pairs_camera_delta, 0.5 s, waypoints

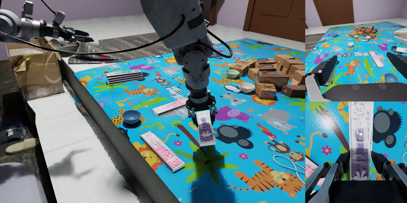R 181 80 752, 28 75 61, 96 -17 -23, 48. L -248 -260 885, 88 5 47, 40 45 -80, 100. Camera 530, 0 -87 -49

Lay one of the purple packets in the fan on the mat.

R: position x=-26 y=-35 z=+34 rotation rx=-7.8 ry=-23.6 rz=-20.9 grip=-44
